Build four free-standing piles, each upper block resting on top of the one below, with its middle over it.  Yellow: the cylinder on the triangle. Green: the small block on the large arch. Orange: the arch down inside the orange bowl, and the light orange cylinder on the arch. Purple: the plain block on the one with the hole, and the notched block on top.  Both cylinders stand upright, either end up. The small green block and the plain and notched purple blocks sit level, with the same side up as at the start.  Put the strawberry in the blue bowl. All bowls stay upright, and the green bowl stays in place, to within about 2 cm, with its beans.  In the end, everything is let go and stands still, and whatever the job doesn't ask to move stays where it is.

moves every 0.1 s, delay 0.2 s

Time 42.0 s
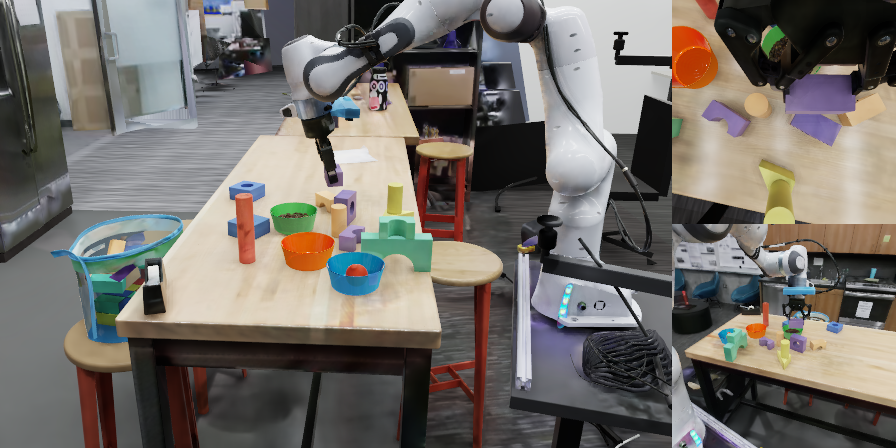C521 R503614620525597503498503400065e589511568

R513514496496521499490
R506511489496511499490
R501507488496505500490
R499502489496503501490
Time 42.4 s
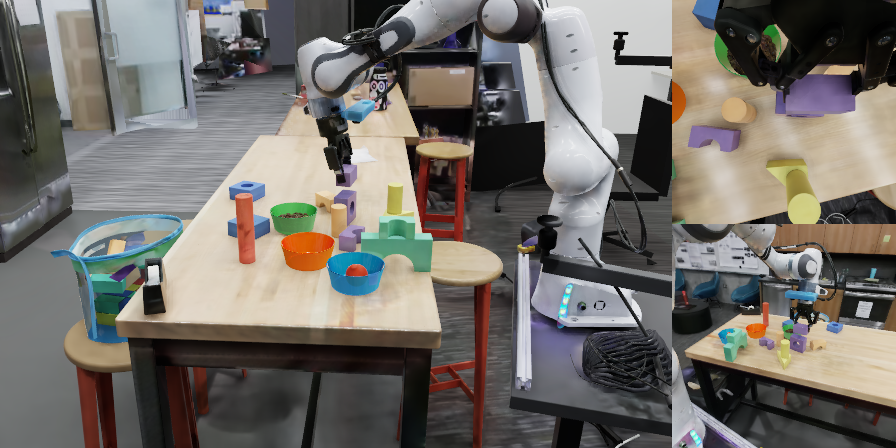C521 R509617624526596495469503405065e590511571

R498500490496501501490
R498499491497501502490
R498499491497501501490
R499499492497500501490
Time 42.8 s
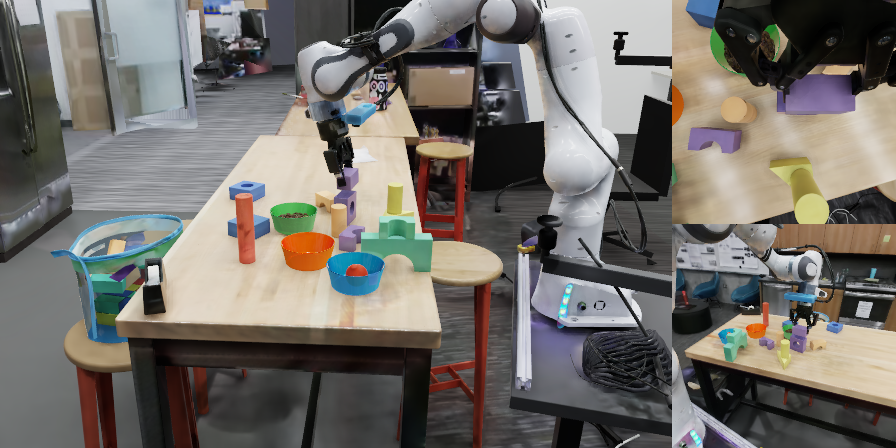C521 R509618623526596494468503405065e589512571

R500498494
R501498496
R502498498
R502498499
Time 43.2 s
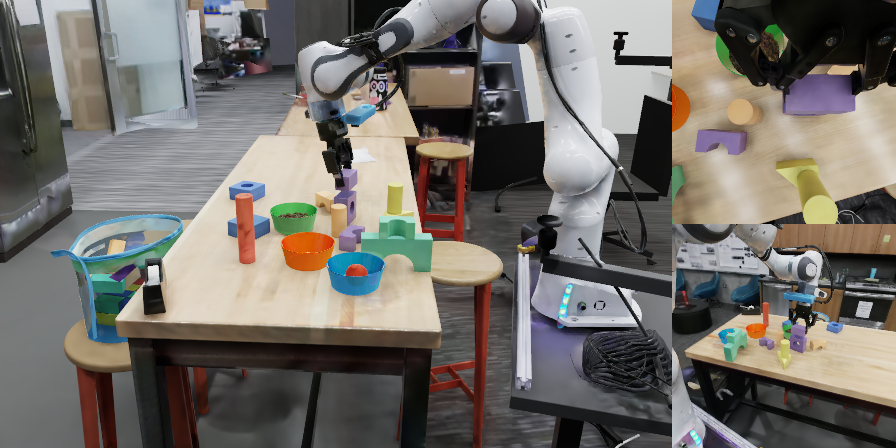C521 R508618622525597492467501406065e589512571

R503498500
R503498500
R503498500
R502498500
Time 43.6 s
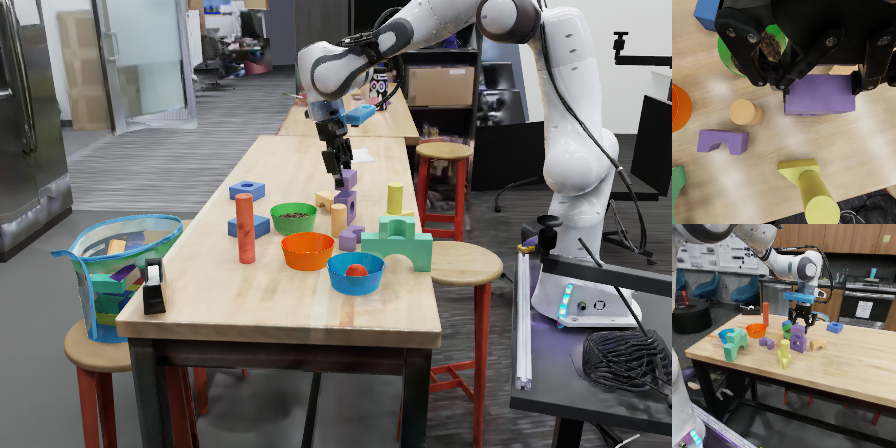C521 R508618621525597492467500406065e589512571

R502498499
R501499499
hold
hold
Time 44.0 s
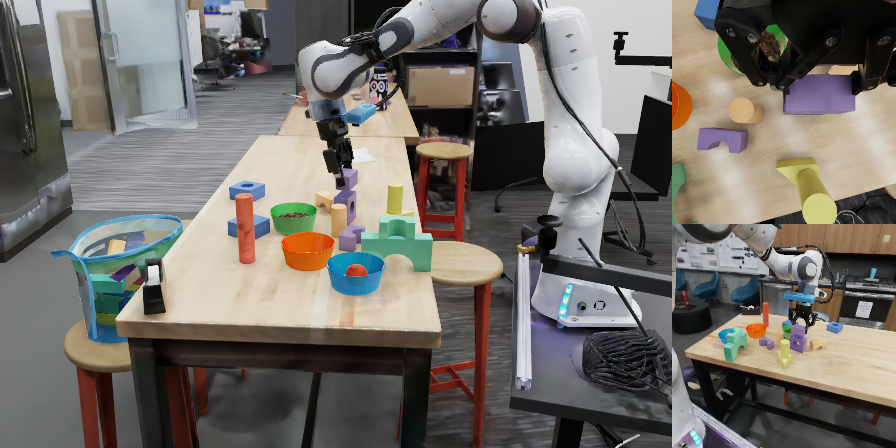C521 R508618621525596491467500405065e590511571

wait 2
R499505501
R497510501500501500490
R496513502
R495516503
R493516504
